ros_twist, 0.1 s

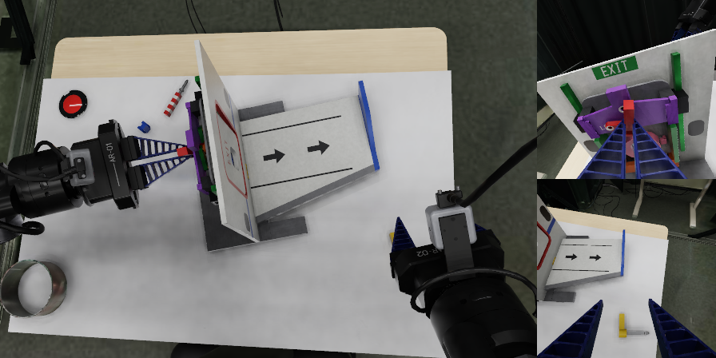R 244 -319 201, 72 19 -66, 25 -97 0, 58. L 329 6 217, 25 -96 -10, -94 -21 -26, 10. Camera 155 -203 856, 21 13 -97, 3 -99 -13

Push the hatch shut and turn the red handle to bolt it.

right_twist: {linear: {x: 0.000, y: 0.000, z: 0.000}, angular: {x: 0.00, y: 0.00, z: 0.00}}
right_gripper: {position: 0.058}
left_twist: {linear: {x: -0.001, y: -0.014, z: 0.005}, angular: {x: 0.09, y: 0.03, z: -0.06}}
left_gripper: {position: 0.000}
